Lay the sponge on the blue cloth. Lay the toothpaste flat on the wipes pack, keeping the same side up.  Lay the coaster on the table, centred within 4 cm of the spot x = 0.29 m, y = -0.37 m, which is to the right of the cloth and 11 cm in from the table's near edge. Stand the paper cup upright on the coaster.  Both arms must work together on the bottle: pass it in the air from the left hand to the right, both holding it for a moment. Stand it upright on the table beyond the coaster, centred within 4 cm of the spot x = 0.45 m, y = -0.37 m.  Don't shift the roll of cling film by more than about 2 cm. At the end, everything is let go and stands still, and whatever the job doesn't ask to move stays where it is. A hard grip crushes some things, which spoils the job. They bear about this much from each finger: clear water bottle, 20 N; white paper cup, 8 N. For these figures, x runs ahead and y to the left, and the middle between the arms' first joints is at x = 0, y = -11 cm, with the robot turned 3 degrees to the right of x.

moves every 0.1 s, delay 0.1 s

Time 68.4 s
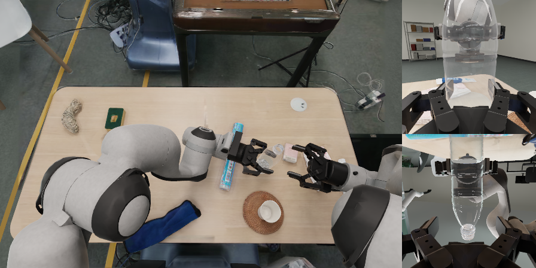C566 R573668302406500533467499406085e573577242 L568689304594500466466500406053e453602265

R499498499
hold
hold
hold
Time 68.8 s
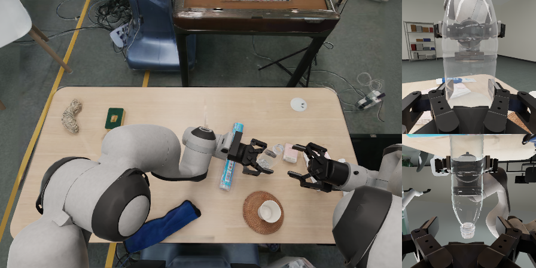C566 R573667302406500533467500406085e573576242 L568689304594500466466500406053e453602265

hold
hold
hold
hold
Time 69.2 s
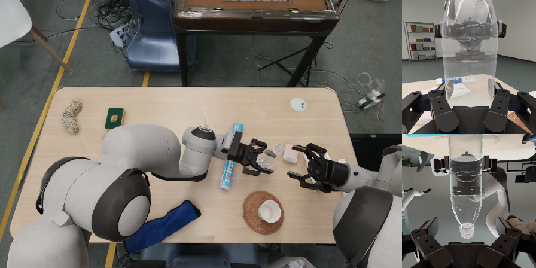C566 R573668302406499534466499406085e573576242 L568689304594500466466500406053e453602265

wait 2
R491508505
R480516509
R470520513
R465521515
R471517513
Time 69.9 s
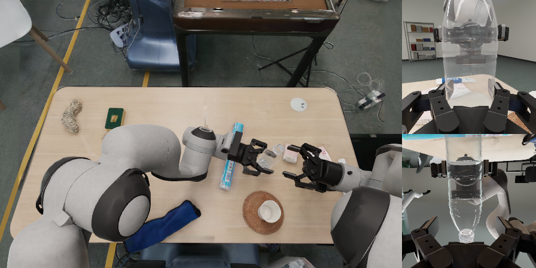C566 R567671303406500533467498406085e572576242 L568689304594500466466500406053e453602265

R475514512
R480511511502502499500
R483510511502502499500
R484508510502502499500
